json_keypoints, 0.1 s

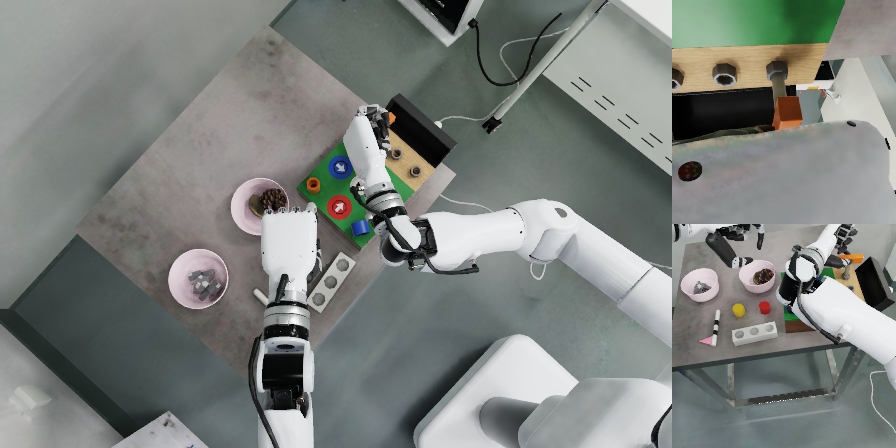R 621 -139 139, 20 -64 -74, 98 14 14, 16, tips -38 130 188, -45 166 207, -50 121 152, -70 125 143, -91 131 136. L 546 90 228, 4 -49 -87, 76 -55 34, 24, tips 22 98 202, 22 159 213, 33 118 159, 55 122 155, 77 127 151. Camera 441 145 1001, 12 -11 -99, -69 -73 0
{"right": {"points": [597.1, -61.5, 227.2, 603.2, -141.4, 136.0, 638.6, -136.4, 141.1], "thumb": [-38.4, 130.3, 187.6], "index": [-45.2, 166.4, 207.1], "middle": [-50.0, 121.4, 152.0], "ring": [-70.2, 124.8, 143.0], "little": [-91.1, 130.6, 136.0]}, "left": {"points": [542.0, 149.1, 332.3, 563.1, 78.2, 235.2, 529.6, 102.8, 220.1], "thumb": [21.6, 98.3, 201.5], "index": [22.3, 158.8, 213.3], "middle": [33.0, 118.1, 159.2], "ring": [54.9, 121.9, 154.7], "little": [76.6, 126.6, 150.8]}}

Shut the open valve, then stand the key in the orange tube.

{"right": {"points": [594.7, -64.4, 237.5, 612.1, -142.5, 147.5, 631.5, -138.9, 150.4], "index": [-45.3, 166.0, 207.0]}, "left": {"points": [508.1, 190.2, 321.4, 552.3, 132.2, 223.0, 514.1, 157.1, 203.6], "thumb": [21.6, 98.6, 201.5], "index": [22.3, 158.7, 213.3]}}
